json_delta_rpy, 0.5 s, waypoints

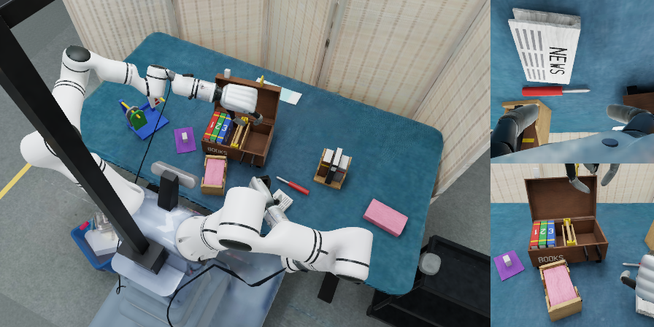R 303 -188 87, 66 -16 -73, 21 98 -3, 72, tips -5 80 138, -13 141 153, -15 87 76, -34 78 72, -51 80 66. L 410 -61 256, -11 -35 -93, 25 -92 31, 28, tips 2 92 123, 21 120 149, 21 87 84, 37 78 73, 54 80 67. Camera -237 -341 1155, 48 22 -85, 42 -91 1

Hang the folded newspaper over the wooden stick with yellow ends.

{"right": {"position": {"x": -36.8, "y": -10.4, "z": -30.4}, "rotation": {"roll": -0.1, "pitch": -4.4, "yaw": -4.6}, "grip": 0.88, "thumb": {"thumb_x": -0.3, "thumb_y": -4.8, "thumb_z": 3.1}, "index": {"index_x": 0.7, "index_y": 5.8, "index_z": -0.4}, "ring": {"ring_x": 0.0, "ring_y": 0.0, "ring_z": -0.1}}, "left": {"position": {"x": -3.7, "y": -23.5, "z": 5.7}, "rotation": {"roll": -2.0, "pitch": 0.7, "yaw": 0.4}, "grip": 0.32, "thumb": {"thumb_x": 0.0, "thumb_y": 0.0, "thumb_z": -0.1}, "index": {"index_x": 0.0, "index_y": -0.1, "index_z": 0.0}}}
